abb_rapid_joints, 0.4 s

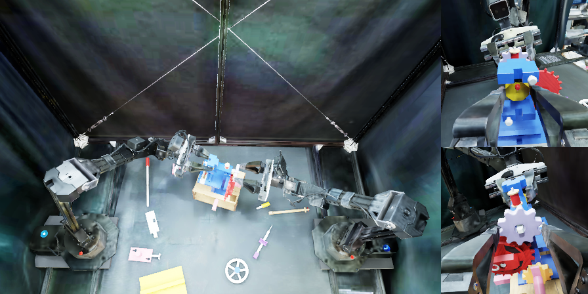R joints -37 -9 53 -28 -49 34, 190 -73 250, 26 96 2, 93 -25 -26, 49. L joints 50 13 22 77 -71 -53, 219 22 252, -30 -95 0, -95 30 0, 27. Camera -214 21 1231, 45 -3 -89, 0 -100 3
T_ROB_R: MoveAbsJ [-36.8,-9.2,52.8,-27.6,-49.2,34.5], vmax, fine, tool0;
T_ROB_R: g_MoveTo 49.3;
T_ROB_L: MoveAbsJ [50.2,13.0,21.9,77.0,-71.5,-52.9], vmax, fine, tool0;
T_ROB_L: g_MoveTo 27.1;

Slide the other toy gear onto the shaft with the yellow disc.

T_ROB_R: MoveAbsJ [-36.0,-8.3,51.6,-26.7,-48.5,34.0], vmax, fine, tool0;
T_ROB_R: g_MoveTo 39.1;
T_ROB_L: g_MoveTo 16.1;
